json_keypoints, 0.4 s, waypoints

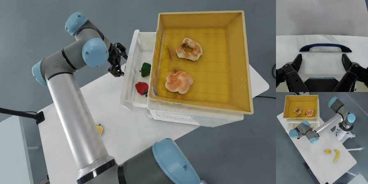R 685 177 267, -4 -33 -94, 99 -11 -1, 88. Camera 349 -4 890, 31 18 -93, 5 -98 -17
{"arm": {"points": [690.5, 217.2, 380.1, 631.6, 183.2, 267.5, 738.8, 171.2, 266.7]}}

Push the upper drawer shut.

{"arm": {"points": [681.3, 139.3, 380.9, 622.3, 105.5, 268.2, 729.8, 93.1, 267.6]}}
